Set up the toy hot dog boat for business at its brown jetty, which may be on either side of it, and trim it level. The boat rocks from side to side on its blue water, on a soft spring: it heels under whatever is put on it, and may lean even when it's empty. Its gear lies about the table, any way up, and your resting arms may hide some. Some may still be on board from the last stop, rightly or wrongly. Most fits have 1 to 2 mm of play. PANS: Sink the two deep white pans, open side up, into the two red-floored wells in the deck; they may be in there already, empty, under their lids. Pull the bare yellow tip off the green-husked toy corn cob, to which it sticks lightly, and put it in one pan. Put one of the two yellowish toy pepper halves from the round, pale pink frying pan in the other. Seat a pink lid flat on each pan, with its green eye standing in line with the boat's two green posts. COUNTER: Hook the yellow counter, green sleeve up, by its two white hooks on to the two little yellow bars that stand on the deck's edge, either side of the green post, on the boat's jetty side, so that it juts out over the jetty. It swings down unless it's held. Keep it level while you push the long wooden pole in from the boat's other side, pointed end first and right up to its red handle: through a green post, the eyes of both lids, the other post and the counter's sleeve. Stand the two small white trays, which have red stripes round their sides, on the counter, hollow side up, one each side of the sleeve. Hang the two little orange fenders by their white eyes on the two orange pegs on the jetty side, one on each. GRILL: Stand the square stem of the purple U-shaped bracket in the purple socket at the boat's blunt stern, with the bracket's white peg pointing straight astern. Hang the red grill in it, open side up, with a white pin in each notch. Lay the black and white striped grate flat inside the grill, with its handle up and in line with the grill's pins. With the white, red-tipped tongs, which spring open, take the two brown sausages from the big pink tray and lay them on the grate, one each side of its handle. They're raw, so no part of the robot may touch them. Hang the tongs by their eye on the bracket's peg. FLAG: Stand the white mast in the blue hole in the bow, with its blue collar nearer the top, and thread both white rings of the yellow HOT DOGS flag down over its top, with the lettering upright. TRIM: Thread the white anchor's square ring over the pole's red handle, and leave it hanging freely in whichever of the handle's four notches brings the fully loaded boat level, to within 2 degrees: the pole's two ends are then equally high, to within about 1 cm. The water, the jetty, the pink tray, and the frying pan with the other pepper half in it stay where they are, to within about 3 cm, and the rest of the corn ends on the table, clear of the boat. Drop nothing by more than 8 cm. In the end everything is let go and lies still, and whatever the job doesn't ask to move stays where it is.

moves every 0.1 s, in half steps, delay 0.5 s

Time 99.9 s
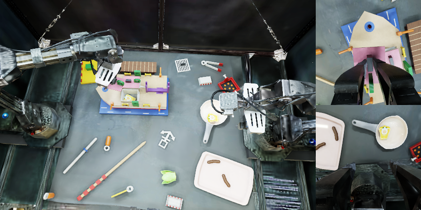C570 R566670302483598502506499600057 L456683342479598503526503597009

L512526493
L510524494
L506524494
L502520494
L498516494
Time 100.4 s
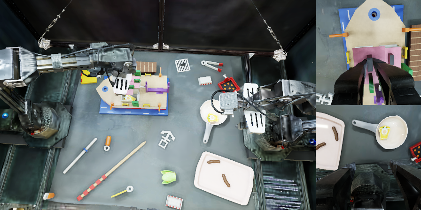C570 R566670302483598502506499600057 L464692340475597505504496600009

L496516494
L496516494
L494516492
L494514492
L494510494
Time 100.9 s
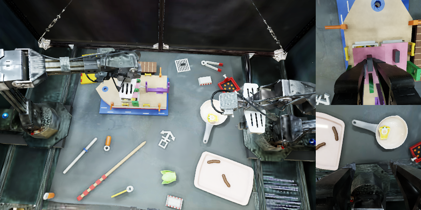C570 R566670302483598502506499600057 L467697339476597506503495600009

L492504496
L490500496
L490498496
L490498496
L492498496
